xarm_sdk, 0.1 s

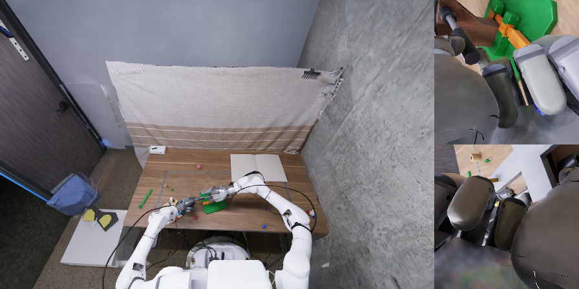R 523 66 159, 46 23 -86, 27 -96 -11, 41, tips -16 -141 237, -13 -187 237, 4 -138 136, 28 -137 128, 36 -151 114. L 505 169 135, 13 -99 -10, 37 14 -92, 14, tips -50 156 218, -49 177 219, -24 140 124, -1 144 121, 16 150 113. Camera -42 73 1317, 67 -2 -74, -2 -100 1
right.set_servo_cartesian([523.2, 65.5, 159.1, -172.7, -30.3, 12.2])
right.set_gripper_position(371)
right.move_thumb(-16.1, -141.2, 237.4)
right.move_index(-13.1, -187.4, 236.8)
right.move_middle(3.7, -138.3, 136.0)
right.move_ring(28.3, -136.8, 127.8)
right.move_little(36.3, -150.8, 114.0)
left.set_servo_cartesian([505.5, 168.7, 135.2, -96.1, 22.7, -174.6])
left.set_gripper_position(122)
left.move_thumb(-50.4, 156.1, 217.8)
left.move_index(-49.2, 177.1, 219.1)
left.move_middle(-24.2, 140.1, 124.4)
left.move_ring(-0.8, 144.2, 121.4)
left.move_little(16.0, 150.4, 113.2)

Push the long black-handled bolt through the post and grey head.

right.set_gripper_position(389)
right.move_thumb(-16.1, -141.4, 237.3)
right.move_middle(3.6, -138.3, 135.9)
right.move_ring(28.3, -136.8, 127.9)
left.set_servo_cartesian([506.5, 167.2, 135.2, -96.3, 23.9, -174.6])
left.set_gripper_position(0)
